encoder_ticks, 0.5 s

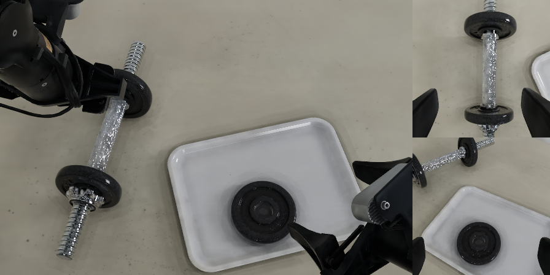R joints 39 49 -17 5 5 -4, 209 -137 183, 64 50 -58, 61 -79 0, 100. L joints -23 96 -76 3 54 -9, 369 152 188, 31 -8 -95, -27 -96 0, 78. Camera 9 15 707, 48 -4 -87, -7 -100 0
2492,2605,1850,2104,2110,2001,100,1785,3144,1184,2081,2668,1943,78

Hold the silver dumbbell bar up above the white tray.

2489,2605,1850,2125,2110,1980,100,1766,3205,1133,2081,2690,1931,75
